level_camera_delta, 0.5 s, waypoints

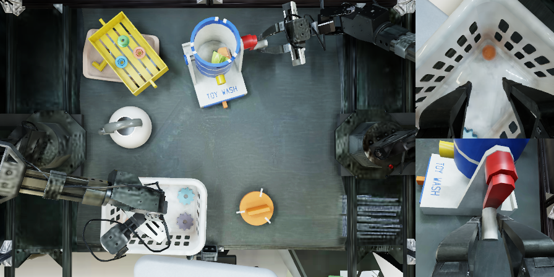R 146 763 261, -86 50 -10, -24 -22 95, 17. L -175 773 -205, -37 85 -38, -69 3 72, 39. Camera 870, 1 100 1, 100 -1 0

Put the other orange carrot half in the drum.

R499501498500499499483 L485522493500502505499
